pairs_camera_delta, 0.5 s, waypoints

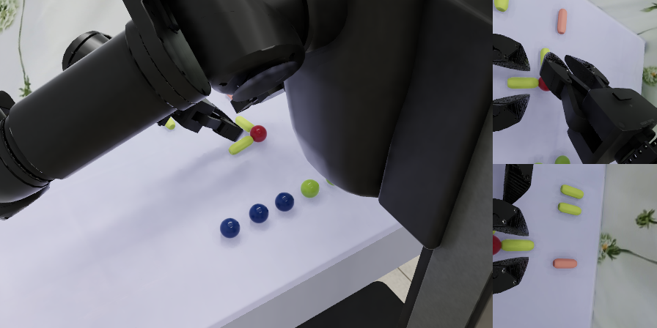R 0 -116 1195, -35 24 91, 80 -42 42, 29. L -23 -68 1146, 56 22 80, 60 56 -57, 33. Camera 823, 0 -71 -70

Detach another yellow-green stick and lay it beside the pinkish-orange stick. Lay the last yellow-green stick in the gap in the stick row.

R: position x=-7 y=+30 z=+36 rotation rx=+0.1 ry=+0.1 rz=+0.0 grip=+1 | L: position x=+7 y=+31 z=+35 rotation rx=+0.0 ry=-1.0 rz=-0.4 grip=-1
